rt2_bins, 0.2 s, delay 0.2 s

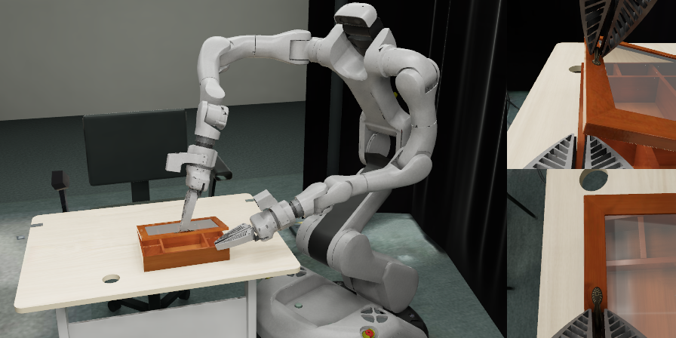R 634 -88 122, 38 8 -92, -41 -88 -25, 6. L 550 -28 56, 85 -39 -34, -41 -91 0, 7. Base. Camera 1452 1184 847, -61 -71 -34, -76 65 0

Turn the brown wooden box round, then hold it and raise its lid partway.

0 127 125 135 139 124 128 255 128 128 128 128 128 128 255 128 128 128
